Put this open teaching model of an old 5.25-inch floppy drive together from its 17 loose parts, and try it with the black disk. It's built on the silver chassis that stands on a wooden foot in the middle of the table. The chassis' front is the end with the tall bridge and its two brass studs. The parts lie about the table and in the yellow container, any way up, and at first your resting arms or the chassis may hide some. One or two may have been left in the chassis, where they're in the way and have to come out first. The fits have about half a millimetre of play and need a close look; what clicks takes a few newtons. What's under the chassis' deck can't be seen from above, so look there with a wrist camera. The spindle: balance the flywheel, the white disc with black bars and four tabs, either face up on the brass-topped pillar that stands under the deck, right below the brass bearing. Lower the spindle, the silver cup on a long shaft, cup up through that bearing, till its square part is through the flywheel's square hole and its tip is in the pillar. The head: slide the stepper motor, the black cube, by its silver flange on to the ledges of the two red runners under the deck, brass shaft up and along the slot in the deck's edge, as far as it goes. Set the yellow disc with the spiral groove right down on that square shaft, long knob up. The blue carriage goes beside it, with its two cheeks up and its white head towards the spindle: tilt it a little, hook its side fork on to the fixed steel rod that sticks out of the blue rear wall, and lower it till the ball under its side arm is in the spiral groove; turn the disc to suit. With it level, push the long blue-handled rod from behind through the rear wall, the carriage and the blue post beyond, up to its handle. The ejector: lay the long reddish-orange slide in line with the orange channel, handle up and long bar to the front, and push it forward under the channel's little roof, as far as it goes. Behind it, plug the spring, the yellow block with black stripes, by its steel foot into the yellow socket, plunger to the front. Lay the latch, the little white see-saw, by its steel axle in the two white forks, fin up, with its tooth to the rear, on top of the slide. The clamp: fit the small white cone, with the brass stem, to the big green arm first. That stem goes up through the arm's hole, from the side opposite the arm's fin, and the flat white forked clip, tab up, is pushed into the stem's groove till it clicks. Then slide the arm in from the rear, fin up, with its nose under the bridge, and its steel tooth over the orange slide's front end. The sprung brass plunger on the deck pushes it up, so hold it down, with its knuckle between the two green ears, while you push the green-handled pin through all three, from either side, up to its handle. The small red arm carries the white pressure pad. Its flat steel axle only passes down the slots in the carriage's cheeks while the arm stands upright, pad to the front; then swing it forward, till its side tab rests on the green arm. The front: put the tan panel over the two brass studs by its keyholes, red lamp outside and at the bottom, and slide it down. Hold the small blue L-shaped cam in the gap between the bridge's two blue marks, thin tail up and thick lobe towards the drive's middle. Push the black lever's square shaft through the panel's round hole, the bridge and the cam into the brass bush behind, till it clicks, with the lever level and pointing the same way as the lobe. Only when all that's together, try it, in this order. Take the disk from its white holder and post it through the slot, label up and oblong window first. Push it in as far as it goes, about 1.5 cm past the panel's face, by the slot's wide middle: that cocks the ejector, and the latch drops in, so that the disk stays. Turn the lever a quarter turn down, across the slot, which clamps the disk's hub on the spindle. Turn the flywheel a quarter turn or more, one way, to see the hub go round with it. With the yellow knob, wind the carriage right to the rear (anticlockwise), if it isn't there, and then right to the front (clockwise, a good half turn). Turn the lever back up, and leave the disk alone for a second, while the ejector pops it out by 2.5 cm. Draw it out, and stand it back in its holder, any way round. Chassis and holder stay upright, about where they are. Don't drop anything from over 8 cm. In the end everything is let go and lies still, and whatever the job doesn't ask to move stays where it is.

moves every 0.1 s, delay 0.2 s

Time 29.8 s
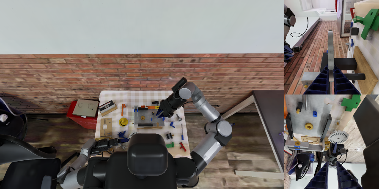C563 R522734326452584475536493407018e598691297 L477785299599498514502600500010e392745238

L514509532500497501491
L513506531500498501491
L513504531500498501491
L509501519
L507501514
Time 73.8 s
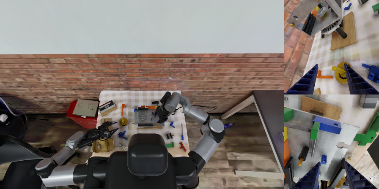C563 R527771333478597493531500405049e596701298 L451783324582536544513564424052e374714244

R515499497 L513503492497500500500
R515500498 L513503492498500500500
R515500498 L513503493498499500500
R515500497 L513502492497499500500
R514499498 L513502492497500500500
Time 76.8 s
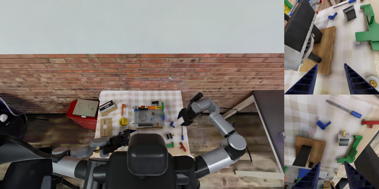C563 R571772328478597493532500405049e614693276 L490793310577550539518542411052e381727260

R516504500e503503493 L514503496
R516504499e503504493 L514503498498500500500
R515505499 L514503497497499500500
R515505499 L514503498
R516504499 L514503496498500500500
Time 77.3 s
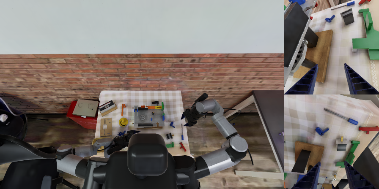C563 R578773328478597493532500405049e615694274 L497795309577551538519539410052e385732263

R516504499 L514503497497500501500
R515504499 L514503498
R515505499 L514503498498500500500e510513501
R515506499 L513504497e510513500
R515506498 L513503498498498500500
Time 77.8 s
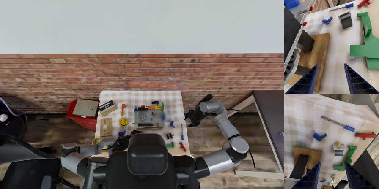C563 R585775327478597493532500405049e615694272 L504796307577553536519536408052e390737267

R515507498 L513504498497499500500
R515507498 L514503498497500500500
R515507498 L514504498498499500500
R515507498 L514504497498499500500
R515507497 L513504497497499500500
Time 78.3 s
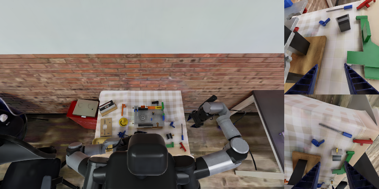C563 R591778326478597493532500405049e616694271 L511798307576554536521532408052e395742269

R509504498 L514504498
R505502499 L514504499498500500500
R502500500 L514504499497499501500
R502500500 L514504499497499501500
R502500500 L515503497497500500500
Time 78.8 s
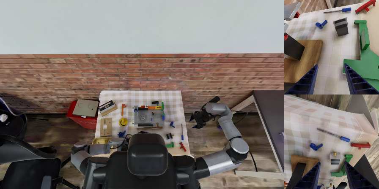C563 R595780326478597493532500405049e616695271 L517800306575556534522528407052e402747271

L514504498497499500500
L515504499
L512504499498500500500
L512504499497500501500
L513504499497499501500
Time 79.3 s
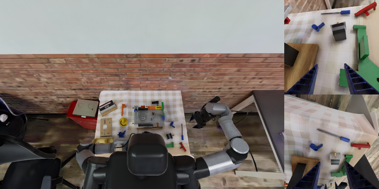C563 R595780326478597493531500405049e616695271 L524802305575558532523523406052e409751273

L515504499497499500500e515508500
L514505499497499500500
L514505500497499500500
L513505499496499500500
L513504500497499501500
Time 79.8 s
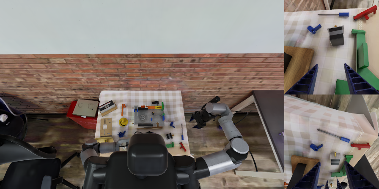C563 R595780326478597493531500405049e616695271 L531804305574560530524518405052e416754275

L512503500498499501500
L511503500497499500500
L509504501497499500500
L509503502497499500500
L508503501
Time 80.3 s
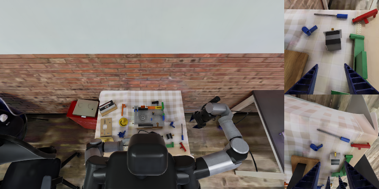C563 R595780326478597493531500405049e616695270 L537806305573562528526513404052e422755276

L507502502498499500500
L507502501
L507501502498499500500
L505502501
L505501501498500500500
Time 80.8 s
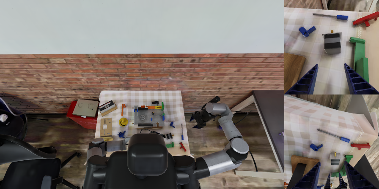C563 R595780326478597493531500405049e616695270 L540808305573564526527509404052e426756278

L505502500
L506501501499499500500
L506501501
L506501501498500500500
L505501501
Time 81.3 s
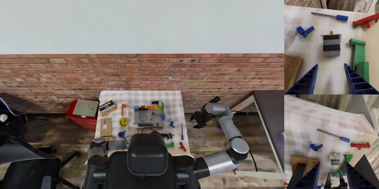C563 R595780326478597493531500405049e616695270 L543809305572564525528507404052e428756279

L506500502499499500500
L506501501
L505502501498499500500
L503501501
L502499501
